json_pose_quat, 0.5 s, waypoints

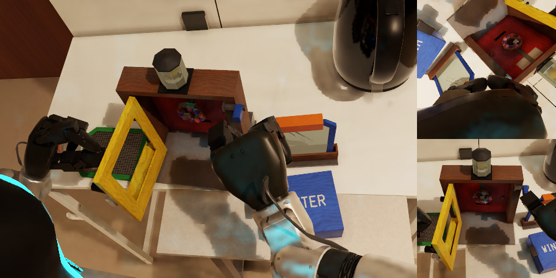R 295 -83 182, 68 27 -68, 29 76 58, 0, tips -28 83 122, -23 90 119, -56 44 54. L 258 145 174, 18 -96 -19, 41 -10 90, 0, tips 5 84 126, 0 88 129, 43 41 59. Camera 22 -196 708, 44 27 -86, 21 -96 -20
{"right": {"position": [0.295, -0.083, 0.182], "rotation": [0.318, 0.251, 0.882, 0.241], "gripper": 0.000, "thumb": [-0.028, 0.083, 0.122], "index": [-0.023, 0.090, 0.119], "middle": [-0.056, 0.044, 0.054]}, "left": {"position": [0.258, 0.145, 0.174], "rotation": [0.634, 0.738, 0.224, -0.067], "gripper": 0.000, "thumb": [0.005, 0.084, 0.126], "index": [0.000, 0.088, 0.129], "middle": [0.043, 0.041, 0.059]}}

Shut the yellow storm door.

{"right": {"position": [0.312, -0.103, 0.178], "rotation": [0.249, 0.349, 0.822, 0.375]}}
